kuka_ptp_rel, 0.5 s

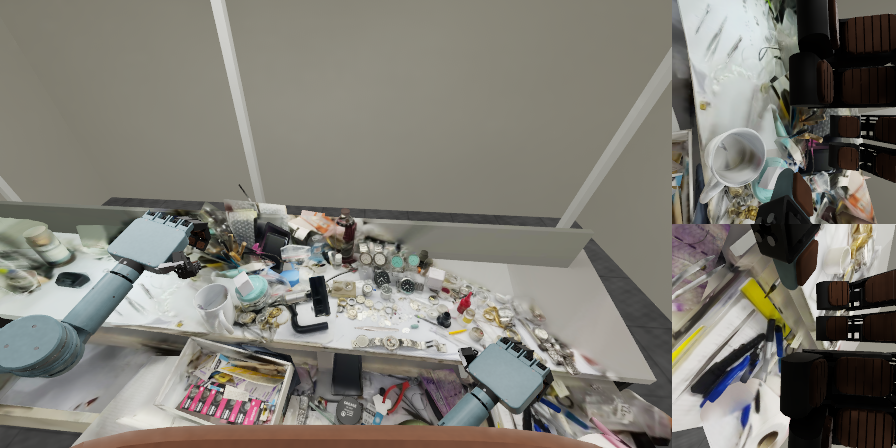R joints 110 -115 65 11 -111 -110 -62, 355 -400 24, 7 -38 -92, -16 91 -39, 17, tips -73 -79 102, -71 -103 106, -49 -116 106, -14 -81 61, 5 -92 52. L joints -163 -42 14 115 44 -63 75, 507 327 250, 25 3 -97, 96 11 25, 35, tips -73 78 104, -74 120 110, -52 134 110, -12 83 61, 8 92 53. Torso joints 255. Base. Camera 57 0 705, 78 1 -63, 0 -100 -1

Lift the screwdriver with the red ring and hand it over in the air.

R: PTP_REL {A1 2.34, A2 -1.03, A3 1.45, A4 -6.48, A5 1.06, A6 -1.43, A7 4.11}
R: GRIP(17.9)
L: GRIP(36.4)
